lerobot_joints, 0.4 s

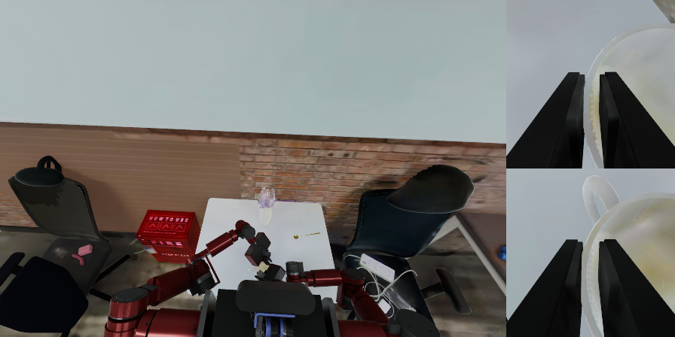R joints 145 -94 -1 93 -155 66 44, 271 16 64, 39 51 -77, 84 -54 7, 9. L joints -125 -116 139 -50 -49 78 66, 348 -31 64, -34 -54 -77, -89 44 8, 8. Camera -52 46 1213, 69 2 -72, 5 -100 1
{"right_j1.pos": 144.7, "right_j2.pos": -94.5, "right_j3.pos": -1.0, "right_j4.pos": 93.3, "right_j5.pos": -154.7, "right_j6.pos": 66.0, "right_j7.pos": 43.7, "right_grip.pos": 12, "left_j1.pos": -124.9, "left_j2.pos": -116.0, "left_j3.pos": 138.6, "left_j4.pos": -50.3, "left_j5.pos": -48.6, "left_j6.pos": 77.6, "left_j7.pos": 65.6, "left_grip.pos": 11}

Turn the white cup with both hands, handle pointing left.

{"right_j1.pos": 144.7, "right_j2.pos": -94.4, "right_j3.pos": -1.1, "right_j4.pos": 93.2, "right_j5.pos": -154.7, "right_j6.pos": 65.8, "right_j7.pos": 43.7, "right_grip.pos": 51, "left_j1.pos": -124.9, "left_j2.pos": -115.9, "left_j3.pos": 138.6, "left_j4.pos": -50.2, "left_j5.pos": -48.6, "left_j6.pos": 77.5, "left_j7.pos": 65.8, "left_grip.pos": 52}
